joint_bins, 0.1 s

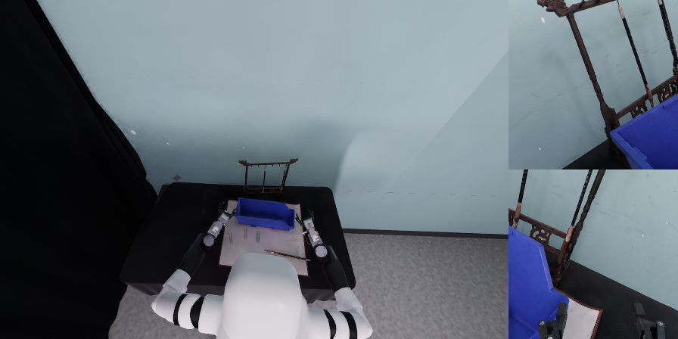R joints 10 33 -25 -81 15 -9 -2, 584 -227 129, 95 31 -8, 31 -88 35, 70. L joints -11 34 26 -81 -14 -7 3, 583 227 128, 95 -29 -9, -30 -88 -37, 70. Camera -97 33 1262, 66 4 -75, 9 -100 2

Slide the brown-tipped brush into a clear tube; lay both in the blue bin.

132 123 129 119 133 146 124 111 130 138 133 125 148 123 129 133
